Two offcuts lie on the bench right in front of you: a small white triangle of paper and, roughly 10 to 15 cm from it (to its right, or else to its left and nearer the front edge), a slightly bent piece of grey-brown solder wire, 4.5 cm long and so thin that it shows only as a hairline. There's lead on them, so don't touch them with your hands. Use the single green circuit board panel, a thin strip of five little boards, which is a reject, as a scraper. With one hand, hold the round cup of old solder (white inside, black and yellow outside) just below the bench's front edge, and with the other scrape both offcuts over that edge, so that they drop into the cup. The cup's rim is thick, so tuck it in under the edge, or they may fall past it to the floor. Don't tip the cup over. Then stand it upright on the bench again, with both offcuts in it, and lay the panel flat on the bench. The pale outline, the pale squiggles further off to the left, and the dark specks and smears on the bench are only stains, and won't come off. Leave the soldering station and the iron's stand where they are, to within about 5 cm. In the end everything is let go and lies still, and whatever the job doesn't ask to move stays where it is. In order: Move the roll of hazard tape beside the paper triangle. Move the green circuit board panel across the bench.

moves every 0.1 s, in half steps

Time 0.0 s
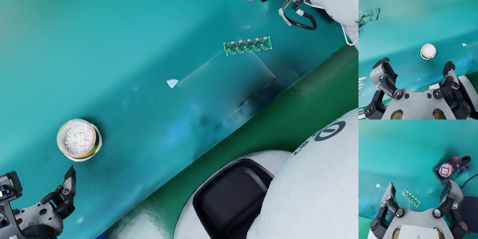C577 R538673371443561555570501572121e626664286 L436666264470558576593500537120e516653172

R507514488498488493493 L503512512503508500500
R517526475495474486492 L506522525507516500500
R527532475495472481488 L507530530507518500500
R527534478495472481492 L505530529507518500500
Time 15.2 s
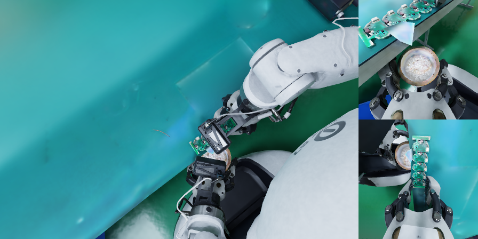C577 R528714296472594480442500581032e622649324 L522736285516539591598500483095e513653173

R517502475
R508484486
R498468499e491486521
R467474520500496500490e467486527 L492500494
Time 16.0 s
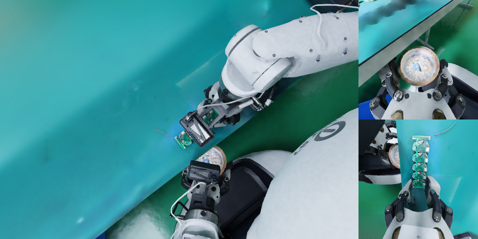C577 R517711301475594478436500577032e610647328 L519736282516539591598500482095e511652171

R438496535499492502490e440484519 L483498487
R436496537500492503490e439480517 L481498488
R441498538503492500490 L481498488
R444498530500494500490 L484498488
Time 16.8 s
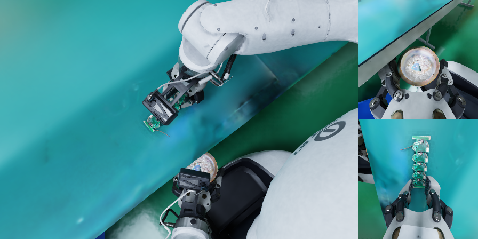C577 R499711312476594476431500572032e592643330 L513736279516539590598500482095e508651169

R477504513e476482509 L494498495
R481502511500496500490 L495498496
R485502503 L495498496
R488502503 L497498498
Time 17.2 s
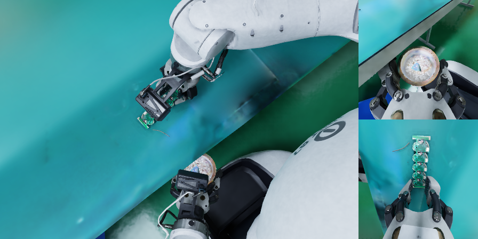C577 R496712314476594476430501571032e588641331 L512736278516539590598500482095e508650168

R489502504 L497498498
R489502504 L497498498
R489502504 L496498499
R490500503e490486507 L496498499
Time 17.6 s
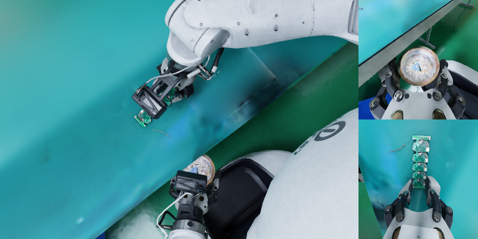C577 R494713315476594475430501571032e586640331 L512736277516539590598500482095e508650168

R494500501e493486510 L498498499
hold
hold
hold
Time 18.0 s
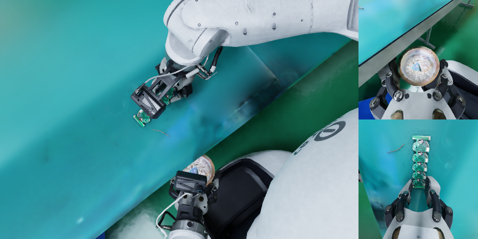C577 R493713316476594476429500571032e585639332 L512735277516539591598500482095e508650168

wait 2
R500508497502498501490
R500516497503496500490
R506516495
R509508489501500498490
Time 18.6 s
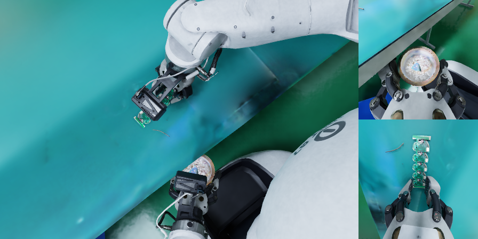C577 R493714315476594477429499570032e585639332 L512735277516539591598500482095e508650168

R516504479
R524504475e515500507
R528504473500498497490e517500508
R529504475
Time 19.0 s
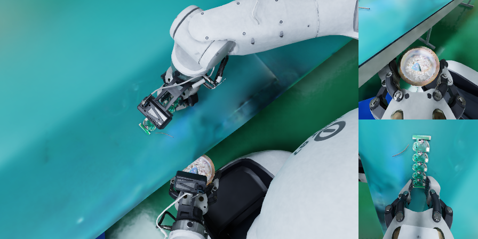C577 R497714311477595477429500570032e588639332 L512735277516539591598500483095e508650168

R529504475
R529504472501502498490
R529504472
R530504470501502498490
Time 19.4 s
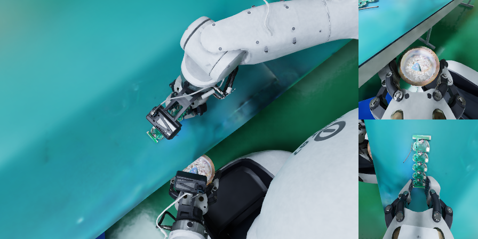C577 R502714306477595478430499571032e592641333 L512735277516539591598500483095e508650168

R531504473
R530504470500502497490
R529506472
R530504470500502500490
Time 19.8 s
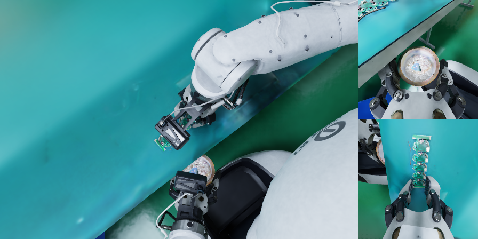C577 R507714300477595479431500573032e596642332 L512735277516539591598500483095e508650168

R530504470501502498490
R530506470500502497490
R527504471
R528504473501502498490
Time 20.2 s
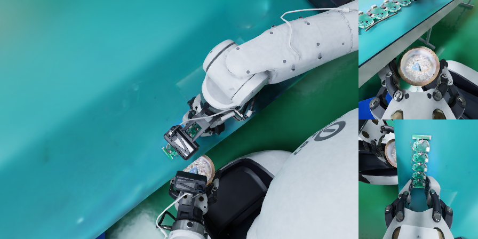C577 R512714295477595480433500574032e600644331 L512735277516539591598500483095e508650168

R527504475
R525506474500502497490
R517506485
R517504485
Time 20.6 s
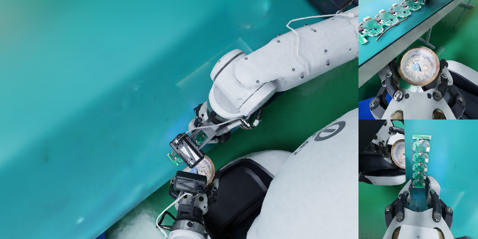C577 R514714291477595480434500575032e602645331 L512735277516539591598500483095e508650168

R519504485
R518506483501502498490e505494506
R513506490e501490508
R514504491
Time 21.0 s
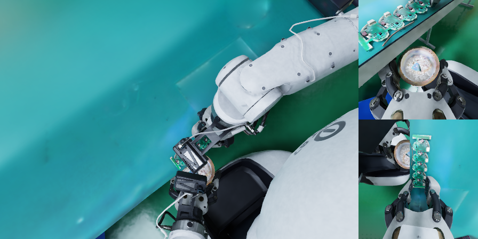C577 R516714289476595481435499576032e602644332 L512735277516539591598500483095e508650168

R516504489
R514506488
R515506487
R513504490
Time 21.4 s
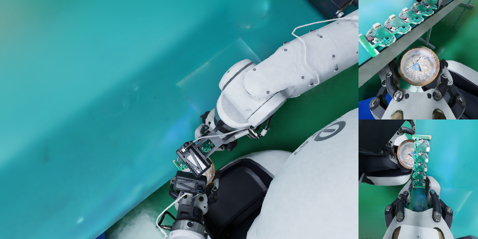C577 R518714287477595481435499576032e603644332 L512735277516539591598500483095e508650168

R509504494
R507504498e498494506
R506504499e498494506
R506504499
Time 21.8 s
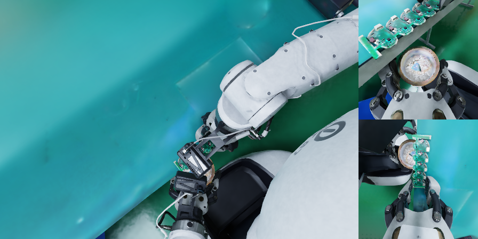C577 R518714287477595481435499576032e603644332 L512735277516539591598500483095e508650168

R506504499
R506504499
R506504499
R506504499
R502494504 L509500479
R500484507 L520500457
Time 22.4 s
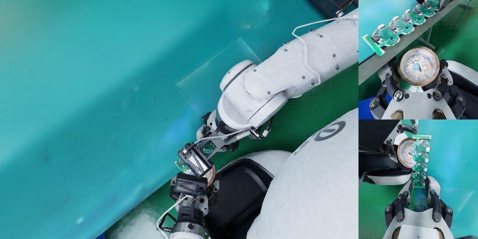C577 R519714287478596481435500576032e603643332 L512735275516539591599501483095e508649166

R500480520 L527502442
R501480528 L527496442
R509490534 L517468458
R513494533e517476521 L508442473
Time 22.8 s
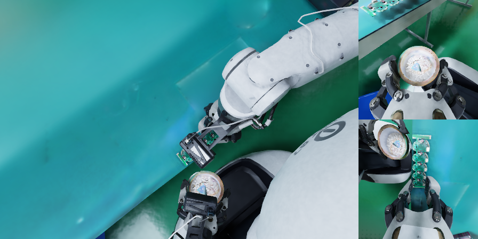C577 R520712292478596480435500576032e605641335 L516731265516539590598500483095e509643159

R511496526e514478518 L501444486
R511498526 L500444490
R511498526 L498436493
R512498527 L496430495
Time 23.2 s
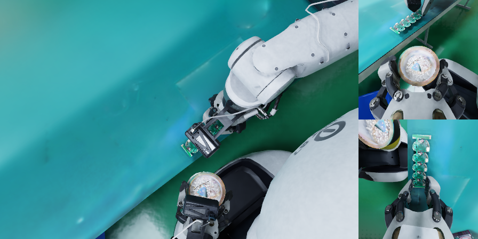C577 R523712297478596481435500576032e608638337 L516718264516539591598500483095e507636152

R512498527 L492430497
R512498527 L491430498
R509496527 L489432501
R509496527 L474458521
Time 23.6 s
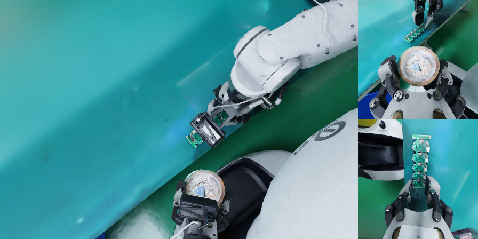C577 R525712302478596481435500576032e612636338 L513705264516539591598500483095e505629147

R511496529 L457480540
R512498527 L449486547
R509498524 L448492548
R507498523 L447500550
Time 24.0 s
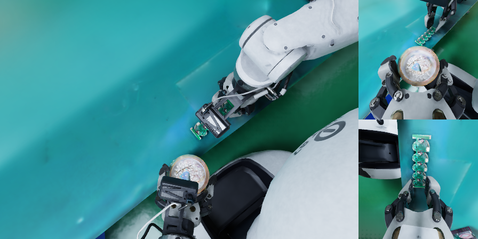C577 R528712307478596481435500576032e615634339 L504703273516539590598500482095e501633150

R507498523 L445504551
R505500519 L445504551
R503502512 L447504550
R503504510 L452504544e493532535
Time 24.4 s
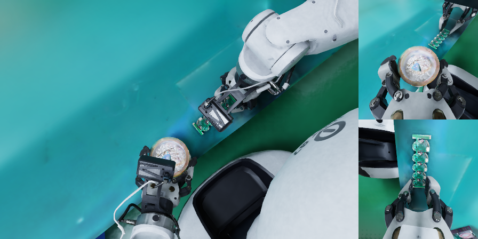C577 R529712309478596480435500576032e617633340 L494704283516539590598500482095e498640157

R501502508 L466502532e498524526
R501504506 L473508525
R499504504 L477512520
R500506503 L481512518
